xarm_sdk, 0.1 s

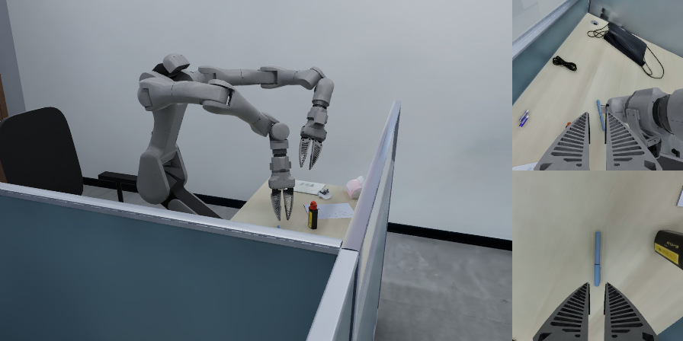R 520 -123 89, 16 -26 -95, 86 50 1, 26. L 580 -20 280, -4 -59 -81, -92 -30 26, 28. Camera 972 -1663 869, -32 88 -34, 94 35 0
right.set_servo_cartesian([519.5, -123.0, 89.3, 179.6, 17.9, 120.1])
right.set_gripper_position(186)
left.set_servo_cartesian([579.6, -19.8, 280.0, 161.9, -32.1, -62.3])
left.set_gripper_position(197)

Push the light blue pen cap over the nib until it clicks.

finish()
